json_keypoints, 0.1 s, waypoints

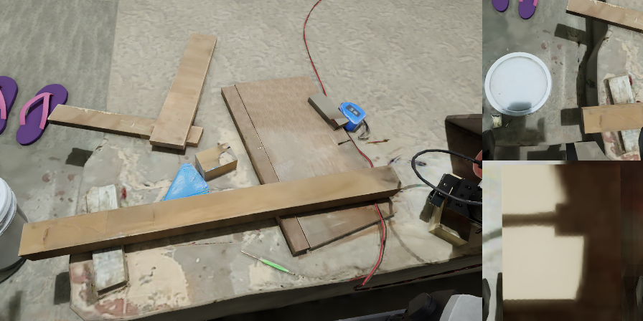R 211 -538 24, 34 -27 -90, -63 -78 -1, 98. L 270 351 316, 46 -1 -89, 0 -100 2, 98. Camera 54 -4 559, 50 -14 -85, -14 -99 8
{"right": {"points": [169.9, -505.7, 132.7, 247.6, -492.2, 24.8, 173.4, -583.4, 24.1]}, "left": {"points": [214.9, 352.5, 422.5, 270.5, 291.8, 317.1, 270.4, 410.0, 315.2]}}

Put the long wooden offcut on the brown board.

{"right": {"points": [169.7, -505.9, 132.7, 222.7, -523.1, 24.6, 197.8, -553.7, 24.4]}, "left": {"points": [214.8, 352.5, 422.6, 270.4, 291.8, 317.2, 270.4, 410.0, 315.3]}}
